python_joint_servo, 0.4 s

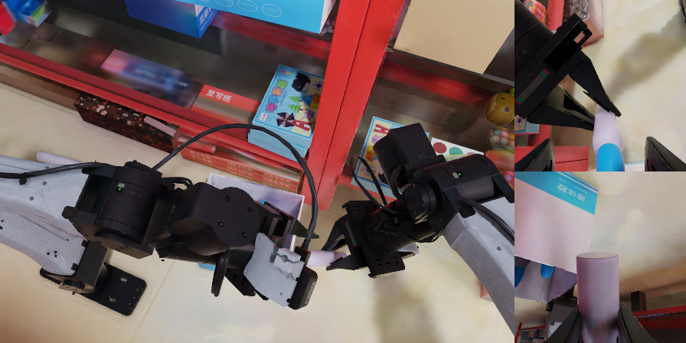R joints 40 85 80 -79 -34 91, 145 -76 201, -29 48 -83, -78 -63 -9, 22. L joints -78 70 68 -35 -12 31, 107 -35 268, 36 -72 -59, -86 -1 -52, 58. Camera -78 -51 811, 45 19 -87, 39 -92 0
right.servo_j([0.697, 1.478, 1.389, -1.376, -0.589, 1.595])
right.gripper.move(0.022)
left.servo_j([-1.367, 1.228, 1.186, -0.604, -0.212, 0.535])
left.gripper.move(0.058)

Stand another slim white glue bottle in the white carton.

right.gripper.move(0.000)
left.servo_j([-1.370, 1.244, 1.174, -0.604, -0.215, 0.533])
left.gripper.move(0.014)
